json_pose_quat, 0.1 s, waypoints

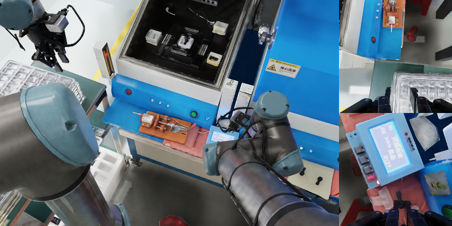R 512 -140 38, 10 -4 -99, 94 -33 10, 13. L 476 477 252, 0 -17 -99, -100 -7 1, 34. Camera 15 -50 937, 51 20 -84, 36 -93 0
{"right": {"position": [0.512, -0.140, 0.038], "rotation": [0.042, 0.815, 0.577, 0.028], "gripper": 0.013}, "left": {"position": [0.476, 0.477, 0.252], "rotation": [0.061, 0.728, -0.680, 0.059], "gripper": 0.034}}

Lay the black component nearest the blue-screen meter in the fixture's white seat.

{"right": {"position": [0.512, -0.096, 0.137], "rotation": [0.030, 0.896, 0.443, 0.027], "gripper": 0.000}, "left": {"position": [0.475, 0.476, 0.253], "rotation": [0.061, 0.725, -0.683, 0.060]}}
